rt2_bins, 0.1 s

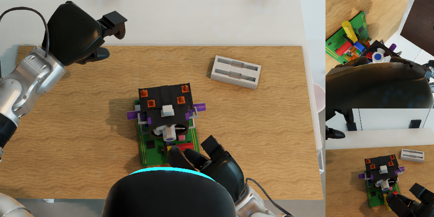R 221 -8 126, 58 68 -45, -13 62 77, 35, tips -31 61 136, -30 104 127, -56 40 57. L 379 129 226, 41 -39 -82, 56 -60 57, 28, tips 2 65 132, 5 100 134, 43 42 57. Camera 0 0 859, 38 4 -92, 9 -100 -1

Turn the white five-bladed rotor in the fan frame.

0 128 128 128 128 128 128 141 128 128 128 128 128 128 128 128 128 128 128 128 128 128 128 166 128 128 128 128 128 128 128 128 128
